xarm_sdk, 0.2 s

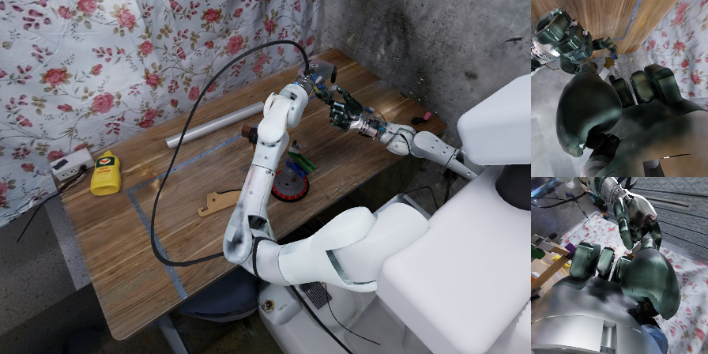R 477 -166 338, 45 30 84, -73 -42 54, 45, tips 39 -130 245, 40 -189 246, 37 -138 147, 59 -137 142, 72 -143 123. L 480 -170 346, 7 -53 -84, 67 -60 44, 35, tips -34 149 231, -33 196 230, -9 153 138, 12 156 132, 27 165 118. Camera -57 482 1002, 47 -35 -81, -59 -80 0
right.set_servo_cartesian([476.6, -166.4, 337.9, 32.5, 1.4, 121.1])
right.set_gripper_position(403)
right.move_thumb(39.5, -129.9, 245.1)
right.move_index(40.4, -189.0, 246.3)
right.move_middle(36.8, -137.6, 146.5)
right.move_ring(59.1, -137.0, 141.9)
right.move_little(72.5, -143.1, 123.0)
left.set_servo_cartesian([479.5, -169.5, 346.2, 152.5, 18.3, 38.8])
left.set_gripper_position(311)
left.move_thumb(-34.1, 149.2, 231.4)
left.move_index(-32.6, 195.8, 230.1)
left.move_middle(-9.2, 153.0, 137.5)
left.move_ring(12.3, 155.6, 131.7)
left.move_little(26.6, 165.2, 118.3)

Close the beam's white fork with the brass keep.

right.set_servo_cartesian([476.6, -166.3, 337.8, 32.6, 1.4, 121.1])
right.set_gripper_position(0)
right.move_thumb(39.4, -129.7, 245.1)
right.move_index(40.5, -188.6, 246.3)
left.set_servo_cartesian([479.4, -173.1, 339.9, 152.5, 18.4, 38.7])
left.set_gripper_position(298)
left.move_thumb(-34.2, 149.1, 231.4)
left.move_index(-32.5, 195.4, 230.0)
left.move_ring(12.3, 155.7, 131.5)
